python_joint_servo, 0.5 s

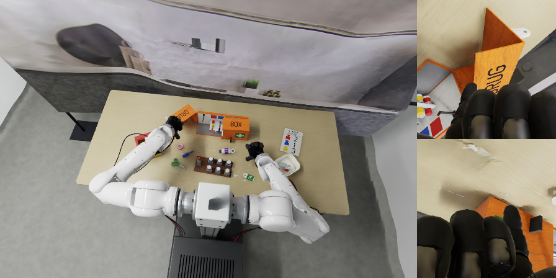R joints -97 -43 63 -107 -64 8 10, 415 -196 70, 1 27 -96, -100 2 0, 49, tips -53 -133 188, -35 -193 191, -25 -129 97, -21 -133 86, 2 -125 79. L joints 75 -33 -56 -112 64 3 -34, 476 248 165, 7 -1 -100, 100 -5 7, 67, tips -62 106 201, -36 189 202, -20 121 109, -9 124 99, 0 122 84. Camera -181 10 1372, 46 3 -89, 10 -100 1
right.servo_j([-1.688, -0.747, 1.095, -1.859, -1.118, 0.142, 0.180])
right.gripper.move(0.049)
right.move_thumb(-0.053, -0.133, 0.188)
right.move_index(-0.035, -0.193, 0.191)
right.move_middle(-0.025, -0.129, 0.097)
right.move_ring(-0.021, -0.133, 0.086)
right.move_little(0.002, -0.125, 0.079)
left.servo_j([1.304, -0.570, -0.974, -1.960, 1.110, 0.055, -0.598])
left.gripper.move(0.067)
left.move_thumb(-0.062, 0.106, 0.201)
left.move_index(-0.036, 0.189, 0.202)
left.move_middle(-0.020, 0.121, 0.109)
left.move_ring(-0.009, 0.124, 0.099)
left.move_little(0.000, 0.122, 0.084)

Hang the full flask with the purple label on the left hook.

right.servo_j([-1.472, -1.004, 0.898, -1.735, -1.264, 0.147, 0.283])
right.gripper.move(0.052)
right.move_thumb(-0.053, -0.134, 0.188)
right.move_index(-0.034, -0.192, 0.191)
left.gripper.move(0.068)
left.move_thumb(-0.061, 0.106, 0.201)
left.move_index(-0.036, 0.188, 0.202)
